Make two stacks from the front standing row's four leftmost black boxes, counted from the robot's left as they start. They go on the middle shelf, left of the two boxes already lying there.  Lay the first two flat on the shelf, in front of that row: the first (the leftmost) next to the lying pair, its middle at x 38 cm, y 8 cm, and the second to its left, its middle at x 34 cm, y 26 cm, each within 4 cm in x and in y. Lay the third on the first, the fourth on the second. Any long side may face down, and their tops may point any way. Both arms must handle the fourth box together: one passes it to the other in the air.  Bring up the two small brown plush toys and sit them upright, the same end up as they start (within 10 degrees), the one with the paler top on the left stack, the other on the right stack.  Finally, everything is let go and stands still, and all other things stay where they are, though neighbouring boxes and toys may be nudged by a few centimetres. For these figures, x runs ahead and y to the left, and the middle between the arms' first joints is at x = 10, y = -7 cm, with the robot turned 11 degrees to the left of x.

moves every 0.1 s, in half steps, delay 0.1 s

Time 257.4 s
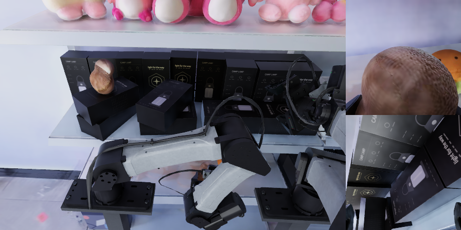C536 R571592382468539586545586477097 L529662374510517598599505489068

L494424450508514499490
L492422453508516501490
L493420457509514503490
L496418460509514507490
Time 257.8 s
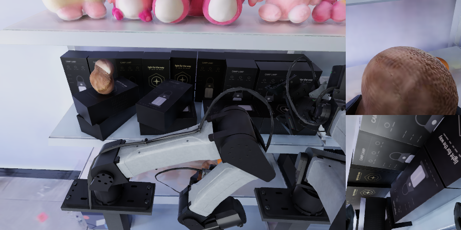C536 R571592382468539586545586477097 L528649366520514597597508479068

L503412469508510501490
L507410479508508499490
L502410498506502501490
L498412512505496503490
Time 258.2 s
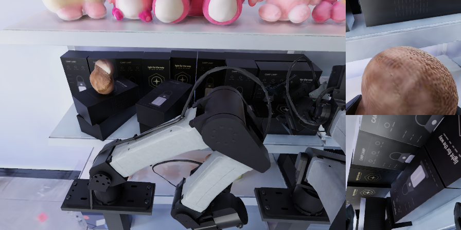C536 R571592382468539586545586477097 L529634361526510596596506473068

L496416523505492505490
L497418529503490504490
L494426535501492508490
L496428535497494507490
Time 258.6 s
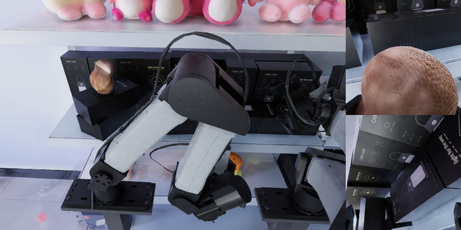C536 R571592382468539586545586477097 L529619364523509597597506476068

L498432537497496509490
L498430539497496505490
L495432541497496505490
L493430542497498507490
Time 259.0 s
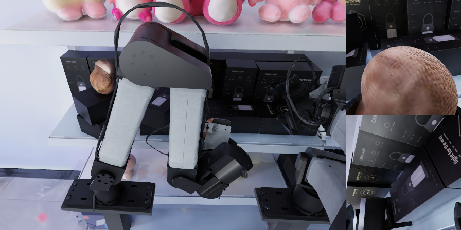C536 R571592382468539586545586477097 L527606370518509598598505482068

L491428542499500504490
L489430542499500504490
L485432543499500508490
L483432545499502506490
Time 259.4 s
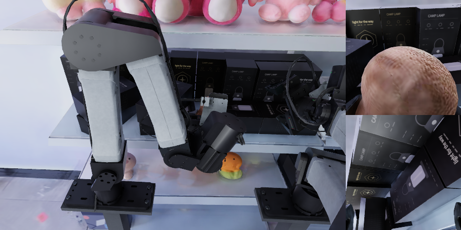C536 R571592382468539586545586477097 L524593377514509599599503486068

L479432548500502502490
L477436548502504500490
L468452550501502504490
L458468551499500508490
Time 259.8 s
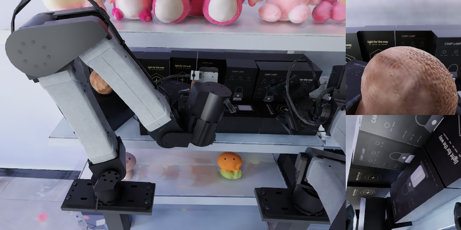C536 R571592382468539586545586477097 L517580385508507599600498492068

L474486537499502508490
L469496535499500508490
L462504539498498511490
L465504534497498509490
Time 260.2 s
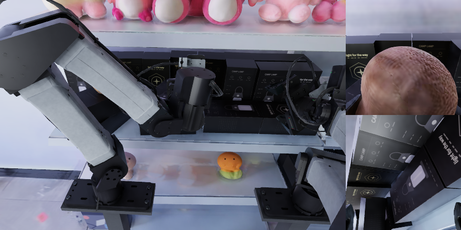C536 R571592382468539586545586477097 L508578391502507600600501498068

L470502529497498507490
L474506527497498507490
L472506527497496505490
L476508524497498505490
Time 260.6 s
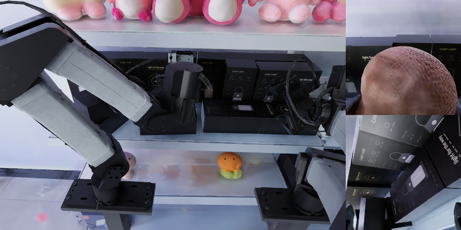C536 R571592382468539586545586477097 L501578395495507600600502505068

L483506519499500504490
L486506516499500504490
L490506514
L492504513498500502490
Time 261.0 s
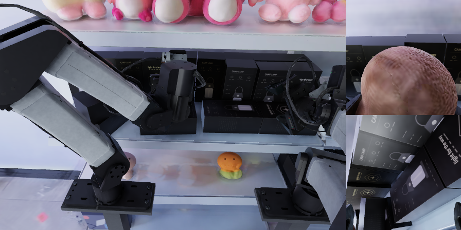C536 R571592382468539586545586477097 L497579397491508599600503509068

L492502513500500502490
L492502513500500500490
L492504511500500502490
L497506509
